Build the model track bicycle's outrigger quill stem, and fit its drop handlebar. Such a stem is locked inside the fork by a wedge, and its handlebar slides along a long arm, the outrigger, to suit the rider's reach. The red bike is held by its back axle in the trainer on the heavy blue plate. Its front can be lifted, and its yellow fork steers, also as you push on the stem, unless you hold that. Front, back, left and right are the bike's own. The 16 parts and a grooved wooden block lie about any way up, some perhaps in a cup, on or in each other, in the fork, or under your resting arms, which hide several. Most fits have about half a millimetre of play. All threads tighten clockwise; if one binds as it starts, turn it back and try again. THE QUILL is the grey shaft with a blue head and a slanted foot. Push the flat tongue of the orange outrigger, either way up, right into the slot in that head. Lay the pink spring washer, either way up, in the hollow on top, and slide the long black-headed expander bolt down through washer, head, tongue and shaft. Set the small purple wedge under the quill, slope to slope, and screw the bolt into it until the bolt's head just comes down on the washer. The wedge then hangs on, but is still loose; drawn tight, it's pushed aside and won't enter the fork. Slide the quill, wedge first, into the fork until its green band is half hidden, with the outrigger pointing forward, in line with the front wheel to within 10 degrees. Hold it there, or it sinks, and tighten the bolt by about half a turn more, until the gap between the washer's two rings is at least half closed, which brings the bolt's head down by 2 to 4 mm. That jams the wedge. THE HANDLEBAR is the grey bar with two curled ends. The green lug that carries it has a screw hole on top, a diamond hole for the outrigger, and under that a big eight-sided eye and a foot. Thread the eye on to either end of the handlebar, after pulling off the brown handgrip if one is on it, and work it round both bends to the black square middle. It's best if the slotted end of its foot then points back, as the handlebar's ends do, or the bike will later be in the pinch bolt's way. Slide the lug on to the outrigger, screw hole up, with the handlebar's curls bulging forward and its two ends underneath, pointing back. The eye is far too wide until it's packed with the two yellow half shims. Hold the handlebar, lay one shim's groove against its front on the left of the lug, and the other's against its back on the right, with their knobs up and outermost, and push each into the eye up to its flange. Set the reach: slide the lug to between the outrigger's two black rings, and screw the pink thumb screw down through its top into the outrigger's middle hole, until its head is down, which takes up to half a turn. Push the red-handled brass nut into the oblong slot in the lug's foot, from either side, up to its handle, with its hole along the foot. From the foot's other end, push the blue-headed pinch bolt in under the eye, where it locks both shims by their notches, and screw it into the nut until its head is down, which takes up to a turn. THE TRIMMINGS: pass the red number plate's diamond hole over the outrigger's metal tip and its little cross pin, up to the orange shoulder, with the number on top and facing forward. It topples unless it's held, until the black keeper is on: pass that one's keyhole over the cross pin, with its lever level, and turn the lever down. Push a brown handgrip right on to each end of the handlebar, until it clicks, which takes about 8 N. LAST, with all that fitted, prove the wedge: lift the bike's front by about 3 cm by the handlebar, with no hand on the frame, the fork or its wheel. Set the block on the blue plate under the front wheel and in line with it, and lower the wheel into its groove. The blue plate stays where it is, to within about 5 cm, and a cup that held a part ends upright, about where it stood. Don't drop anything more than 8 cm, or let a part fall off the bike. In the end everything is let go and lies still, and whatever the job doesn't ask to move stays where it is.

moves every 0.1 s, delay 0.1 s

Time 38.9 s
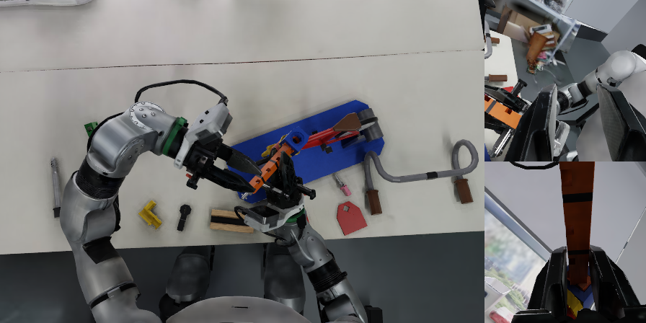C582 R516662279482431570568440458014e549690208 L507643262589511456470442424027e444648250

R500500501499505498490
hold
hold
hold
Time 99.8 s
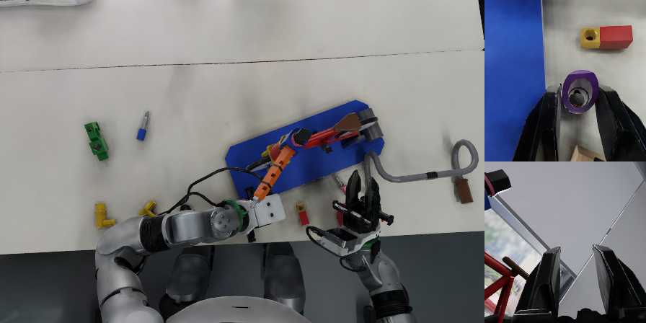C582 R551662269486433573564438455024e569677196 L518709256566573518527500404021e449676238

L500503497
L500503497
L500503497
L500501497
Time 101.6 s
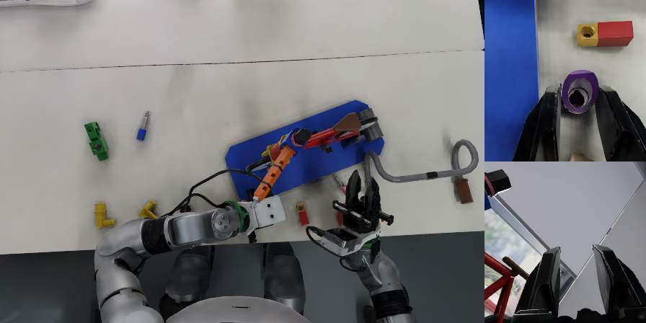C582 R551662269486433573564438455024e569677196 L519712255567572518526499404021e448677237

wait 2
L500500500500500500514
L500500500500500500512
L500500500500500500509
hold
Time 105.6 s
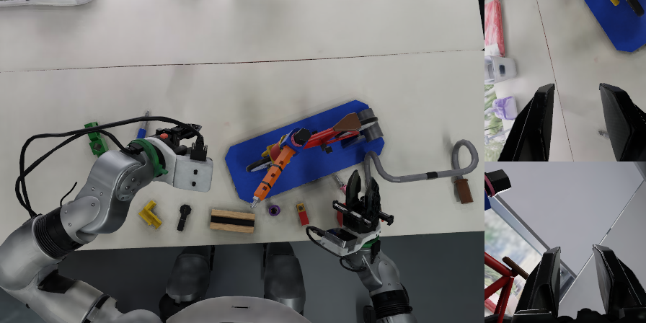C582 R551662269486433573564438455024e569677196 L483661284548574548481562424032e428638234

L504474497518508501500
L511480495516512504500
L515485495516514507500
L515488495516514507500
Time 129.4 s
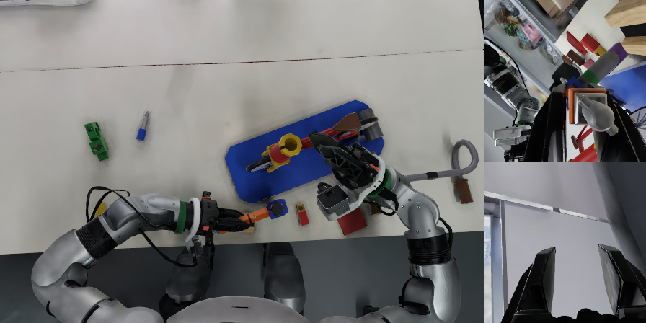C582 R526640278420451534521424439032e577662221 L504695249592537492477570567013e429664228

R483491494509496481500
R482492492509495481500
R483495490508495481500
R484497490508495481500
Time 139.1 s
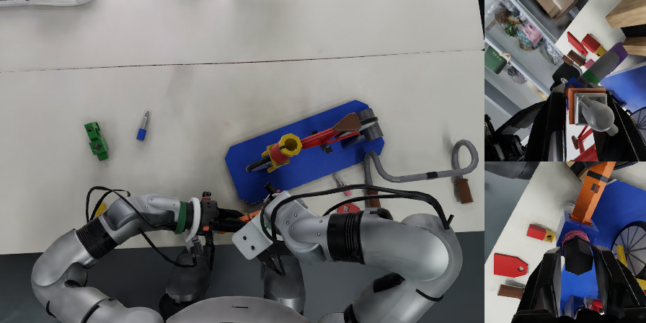C582 R518686255500600507430495572022e552615243 L504695248592537492478571567013e429664228

hold
R500500500500500500514
R500500500500500500512
R500500500500500500508
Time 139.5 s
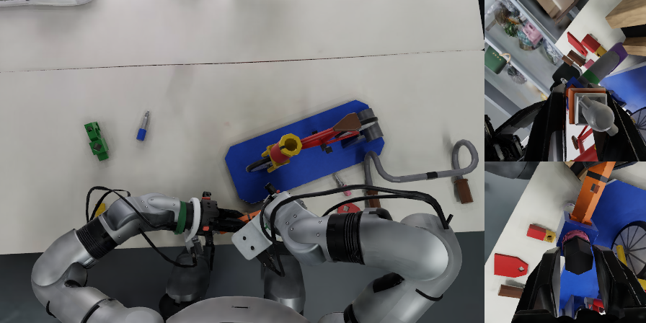C582 R518686255500600508431495572028e552615243 L504695249592537492478570567013e429664228

hold
hold
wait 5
R500501500500500500468
R500501500500500500468
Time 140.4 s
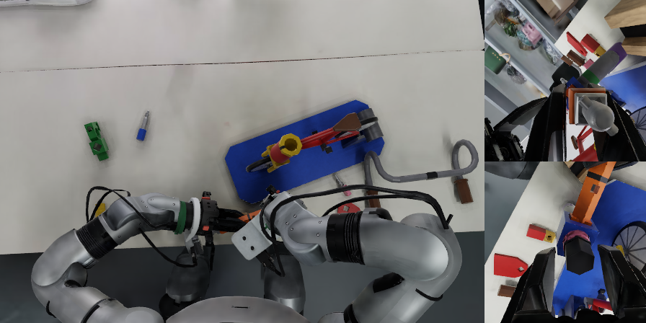C582 R518686255500600508431494572027e552615243 L504695249592537492477570567013e429664228

R500500500500500500479
R500500500499500500480
R500500500499500500480
hold
hold
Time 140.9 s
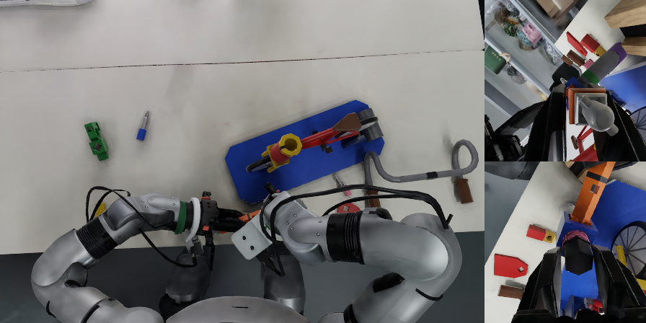C582 R518686255500600508431495572022e552615243 L504695249592537492477570567013e429664228

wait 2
R500500501501486499490
R500500501501473498490
R500500500501463497490
R501500500500460496490
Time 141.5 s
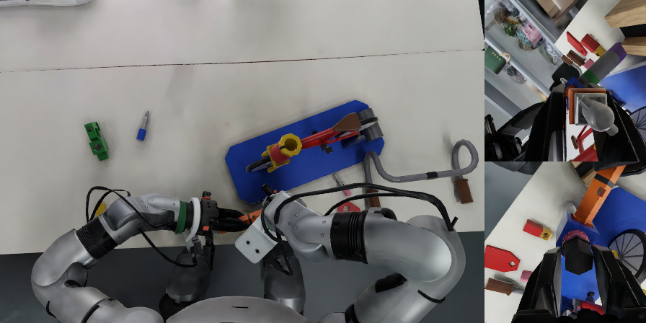C582 R518686255500600507418496558022e554616242 L504695249592537492477570567013e429664228

R501500500500459496490
R501500500501459496490
R501500500501473497490
R501500500500488498490e503505502
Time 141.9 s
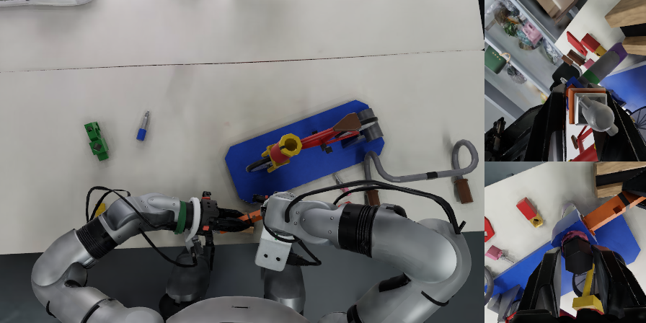C582 R517686255500600507401499514022e556616242 L504695249592537492478570567013e429664228

Re503505502
hold
hold
R500501500500500500514
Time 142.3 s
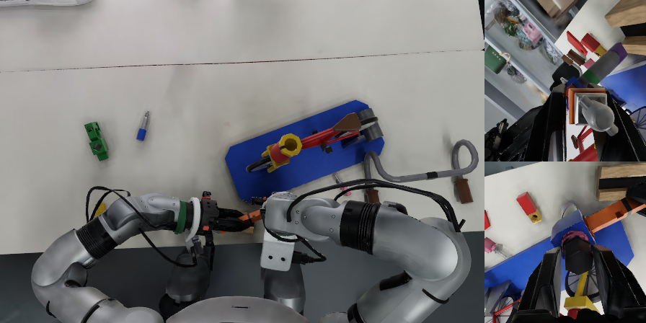C582 R517686255500600507400499507022e556618242 L504695249592537492478570567013e429664228

R500501500500500500512
R500501500500500500509
R499499500
hold
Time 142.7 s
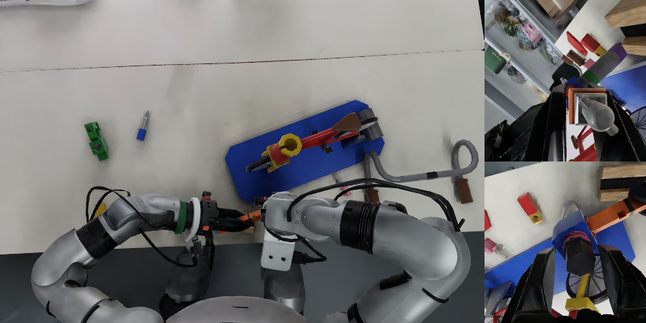C582 R518686255500600507400500508032e556618242 L504695249592537492477570567013e429664228

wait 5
R500494500
R500490499
R500481498
R500475498500500501500
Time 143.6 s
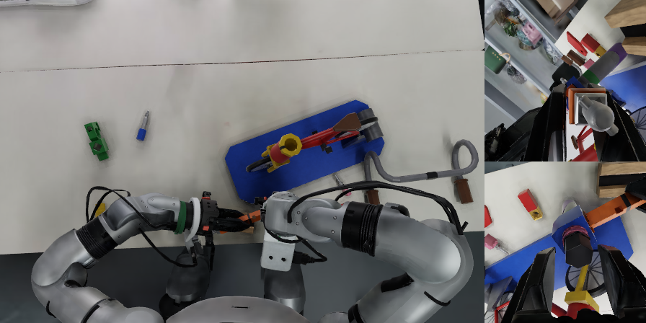C582 R518684255500600508400500507032e557617241 L504695249592537492477570567013e429664228

R499473511506499504500
R498474524512498507500
R498483521510498506500
R502481524512499507500
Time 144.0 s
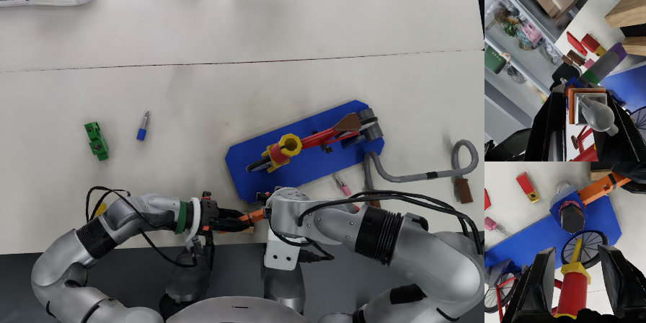C582 R517675259496599516400495505032e560614237 L504695249592537492477570567013e429664228

R505476526514499508500
R505480522512500507500
R508482519512498508500 L500490500
R512480520513497511500 L500479500
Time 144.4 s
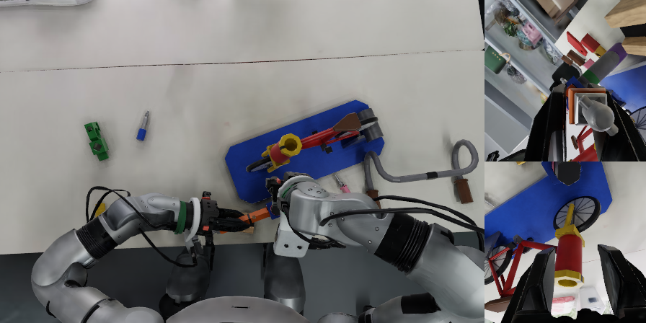C582 R519668266487595530401485503032e565615232 L504694249592538492477570567013e428663228

R514479520515495512500 L494475502494503499490
R511482516515493512500 L489477505487505498490
R507487512515492509500 L483476513485505497490
R504489511514492507500 L480472518486503496490
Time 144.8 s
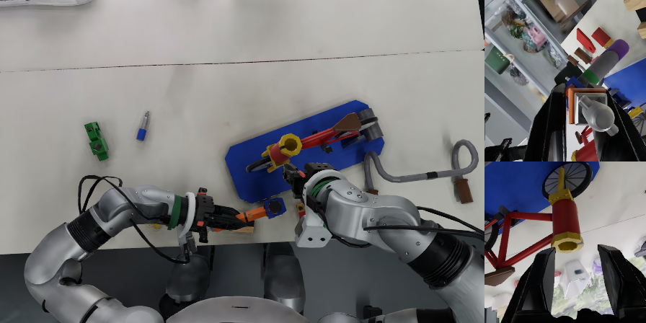C582 R523661272471585544405471494032e572618226 L502687250592537485480576562013e428658231

R501491509512493504500 L480472518488502496490
R503491508511494503500 L484468517493502496490
R505491507512494503500 L487464516498503497490
R507491507513494503500 L489460516501503497490
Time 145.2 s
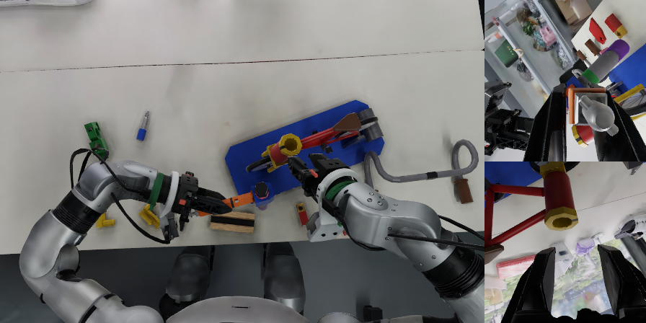C582 R524658275462575554407467482032e575621221 L496677256592531477485583554013e429653235

R505494504508496501500 L492473511
R513497499507497498500 L494472508504501499490
R523499494507497496500 L496465507508503499490
R532498492509496495500 L497455508511505499490
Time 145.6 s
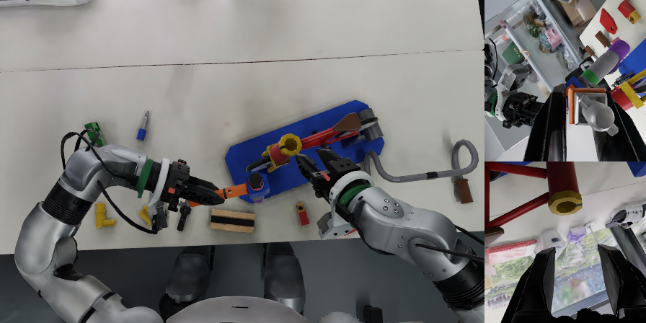C582 R529656276459568561409468475032e577623217 L494667259591531474488582557013e430647238

R520500494505496496500 L497469506507502499490
R509501497502498497500 L498471502508502501490
L500465498511503502490
L501456496514505502490
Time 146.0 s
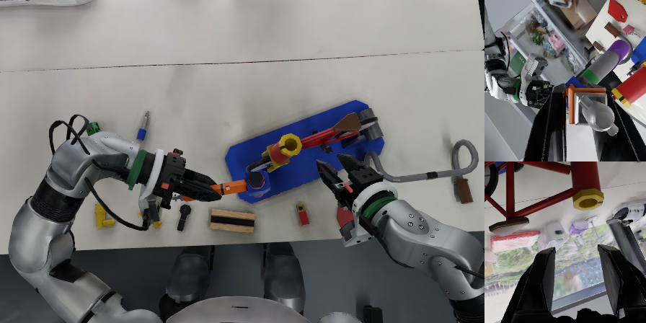C582 R535655274460566564409473470032e579627211 L493656259589536473490575566013e431641239

L504459489507504499490
L507463483501504496490
L507470484498503495490
L507477490492500492490e499488496
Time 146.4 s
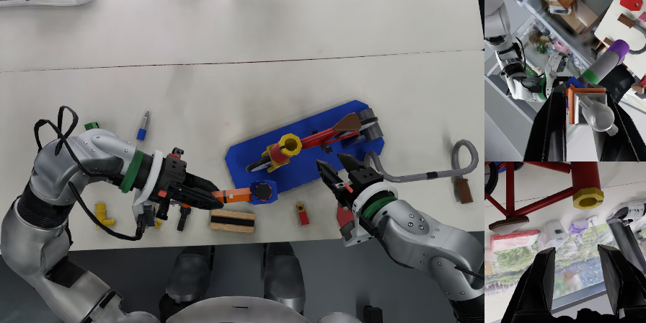C582 R535655274460566564409473470032e579627211 L495644255587538470494569572013e433634240

L507484497486497490490e498493496
L508489506481494489490
L508491511480493488490
L507492519481490489490
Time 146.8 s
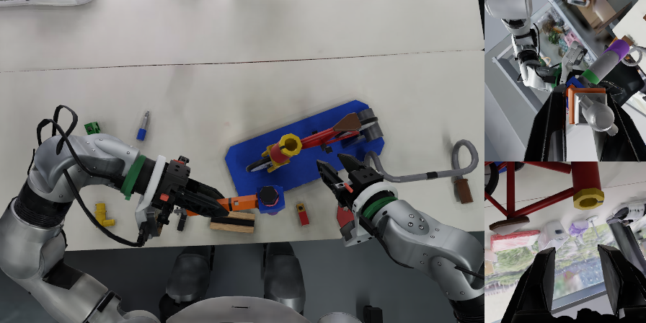C582 R535655274460566564408473470032e579627211 L498640253591526467499580560013e433632240

L507494524481489490490
L510498532484488494490
L512503538487487498490
L509504534491489500490
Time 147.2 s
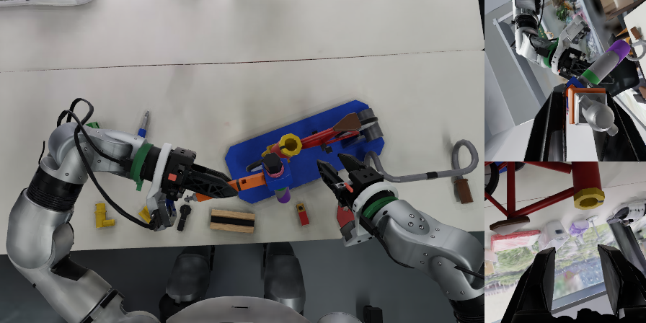C582 R535655274460566564408473470032e579627211 L501641261596513474499591540013e435634243

L513503530499493506490
L516503526504496511490
L513503519505498511490
L509503517507498512490
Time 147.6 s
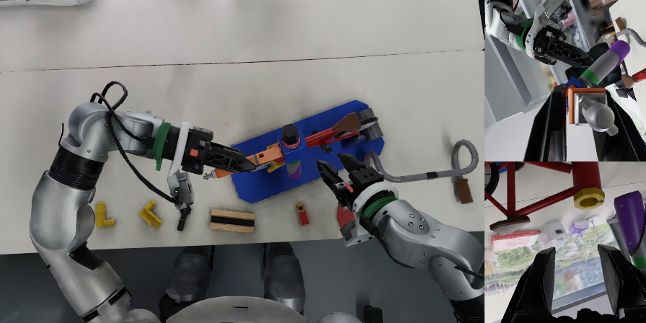C582 R535655274460566564408473470032e579627211 L507644270595522479488592538013e443633248

L511501513509499514490
L510498510508500510490e519479503
L507497510508499510490e517479500
L506498510508498510490
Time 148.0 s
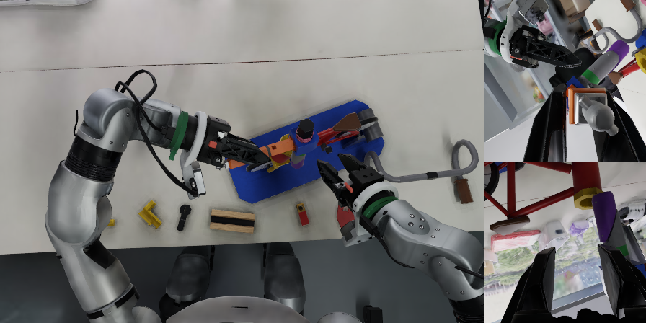C582 R535655274460566564408473470032e579627211 L511645273590538480475585546013e451628251

L507498510508498510490
L504497508505498506490
L504496507506498507490
L505493507507498507490
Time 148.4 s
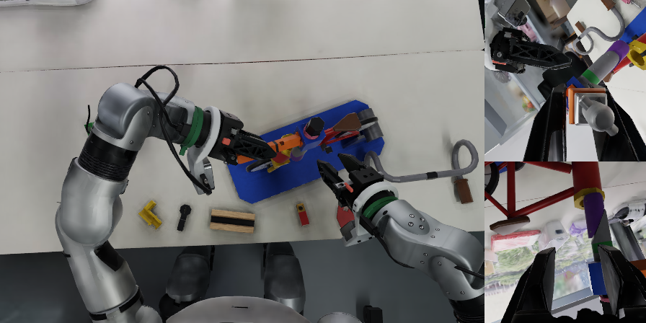C582 R535655274460566564408473470032e579627211 L514646275585550483465577552013e457623251

L506493507508498509490
L504494507507498508490
L501495506505498505490
L499495506503498502490e505491496
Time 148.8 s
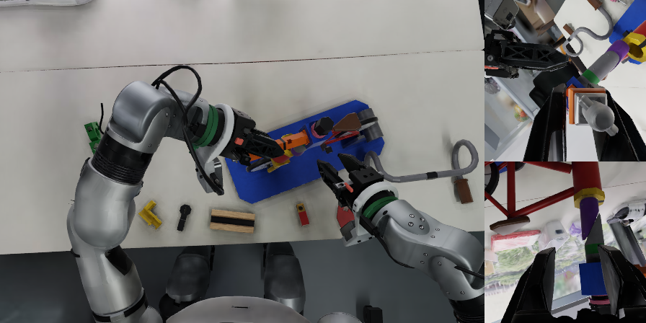C582 R535655274460566564408473470032e579627211 L516646275579560486458570558013e462619250

L499495505e502493496
L500495505502498499490
L500494504502498498490
L500493503502498498490
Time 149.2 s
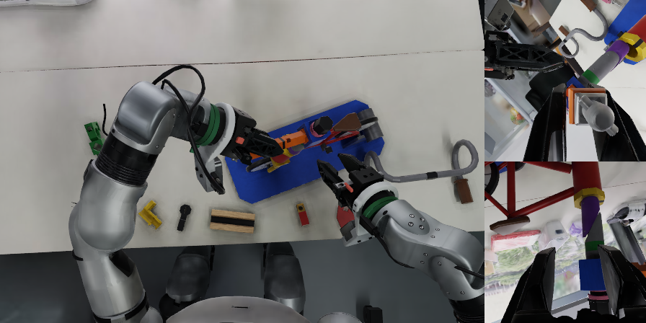C582 R535655274460566564408473470032e579627211 L515646276578561487456569558013e463618250

L500494503
L501496501
L500498501
hold
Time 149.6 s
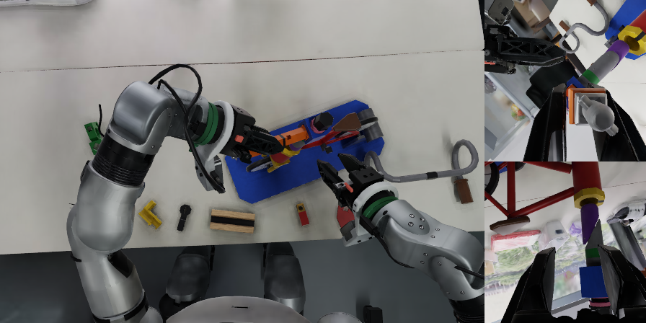C582 R535655274460566564408473470032e579627211 L516645276579560489456569558013e462618249

hold
hold
hold
L499502501501499501490
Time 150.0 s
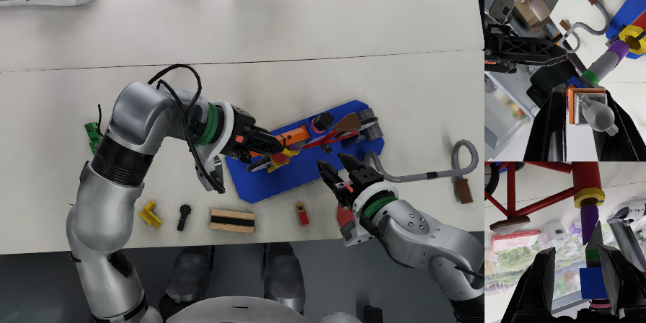C582 R535655274460566564408473470032e579627211 L516644276579560489456569558013e462618249

L498504501502499502490
L499503500
L500503500
hold
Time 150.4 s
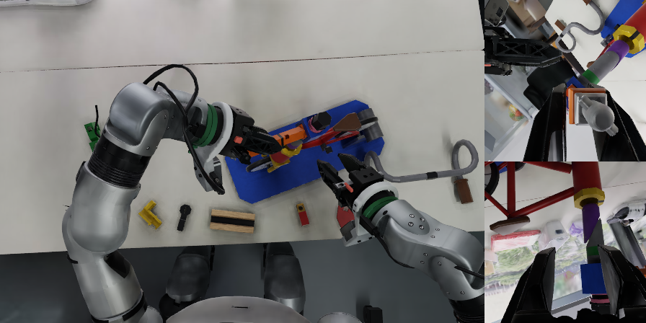C582 R535655274460566564408473470032e579627211 L515645277578562491455566559013e461618249

hold
hold
hold
hold
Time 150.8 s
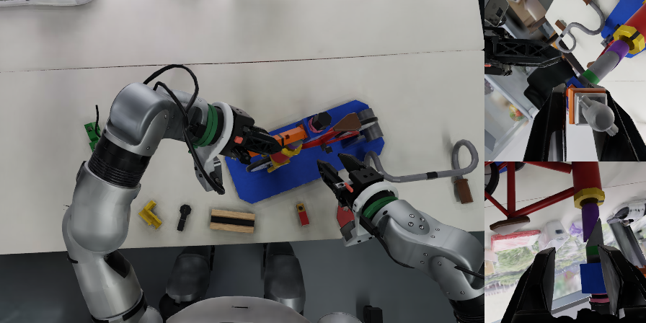C582 R535655274460566564408473470032e579627211 L515645277578561491455567559013e461618249

hold
hold
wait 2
L500500499
L500502499
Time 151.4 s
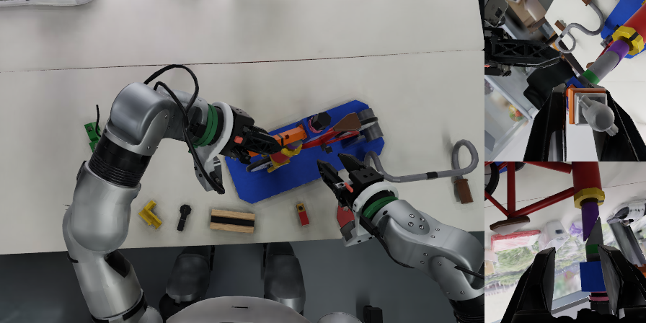C582 R535655274460566564408473470032e579627211 L515646277578562491455567559013e461618249

L500502499500499500490
L500502499
L500501499
L500502499499499499490
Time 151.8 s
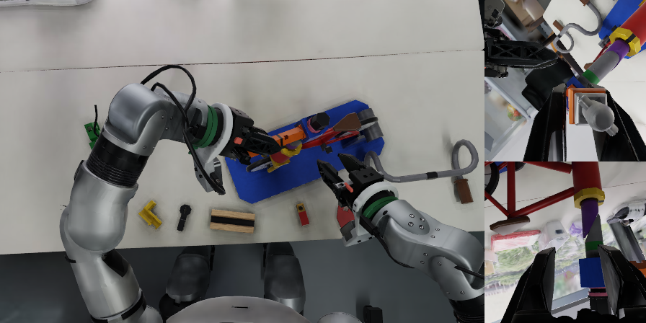C582 R535655274460566564408473470032e579627211 L515647277578562492454566559013e460618249

L499502499
L500501498e496495497
L500502498e498494496
L499503499
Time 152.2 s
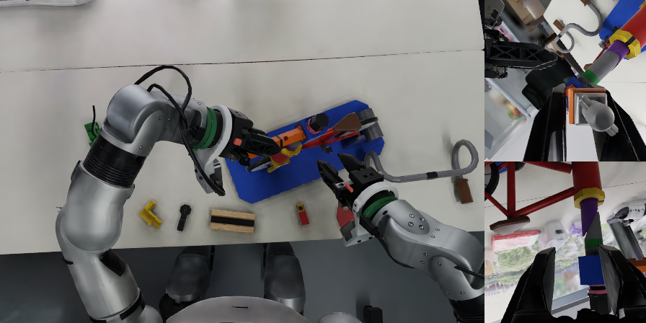C582 R535655274460566564408473470032e579627211 L515647277579561492454567558013e458619249

L498504500
L499502499
L499503499
L498504500
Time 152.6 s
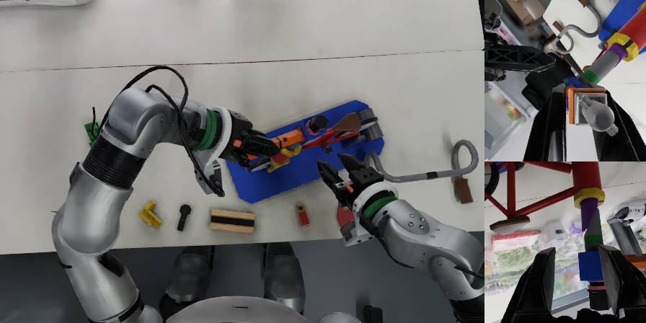C582 R535655274460566564408473470032e579627211 L514648276579561492454567558013e458618249

L498507500
L498508500
L498507499
L498506499
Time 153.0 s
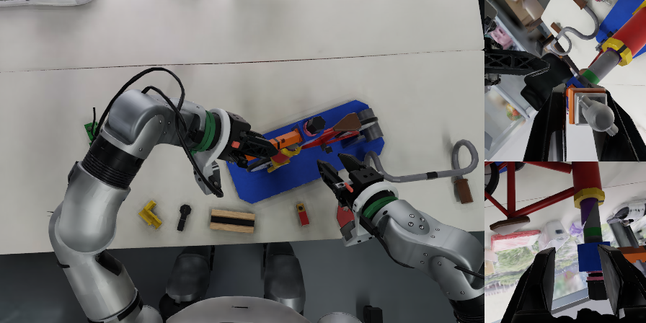C582 R535655274460566564408473470032e579627211 L514651276579561492454567558013e456619249

L498507499
L498506499
L499506498
L498506498
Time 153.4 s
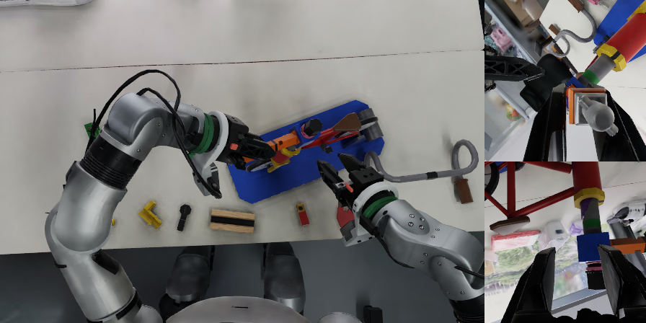C582 R535655274460566564408473470032e579627211 L513653276579561492454567558013e455620249

L498506499
L499505499
L498506499
L498506499
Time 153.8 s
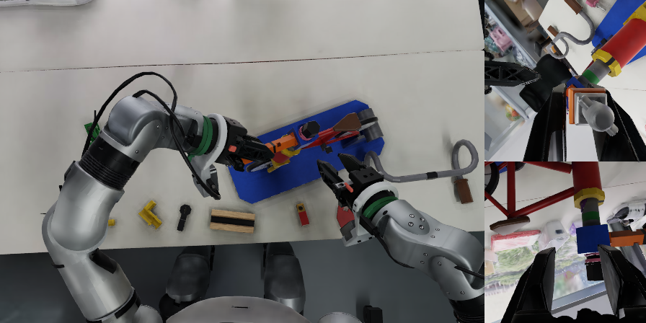C582 R535655274460566564408473470032e579627211 L513655276579561492454567558013e453621249

L498507499
L498507499
L498506498
L499506498
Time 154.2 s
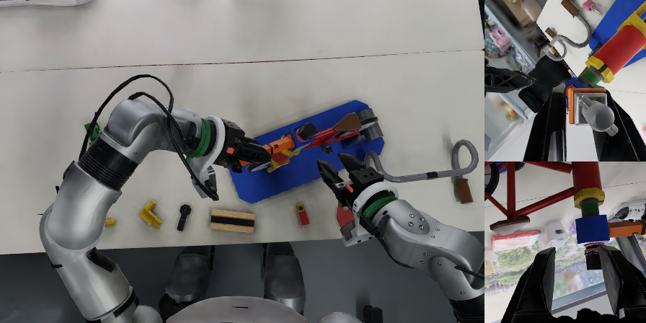C582 R535655274460566564408473470032e579627211 L512658276579561492454567558013e452622249

L499506498
L499505499
L500502499
hold
